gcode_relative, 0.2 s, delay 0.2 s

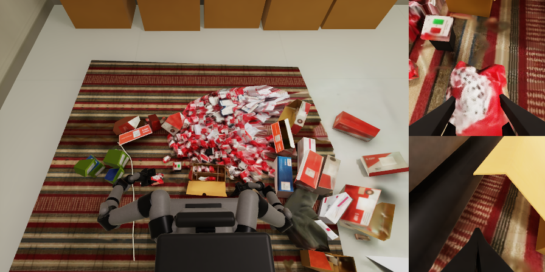R 230 -177 62, -33 82 -48, 93 37 -1, 0. L 336 298 93, 11 -71 -69, -99 -14 -1, 41. Camera -92 9 1460, 47 -1 -88, -1 -100 1

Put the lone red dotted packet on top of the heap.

T1 G91 G1 X0.0 Y0.0 Z0.0 A0.0 B0.0 C0.0 S0.1
T2 G91 G1 X-1.2 Y-0.6 Z-2.9 A0.0 B0.0 C0.0 S0.0
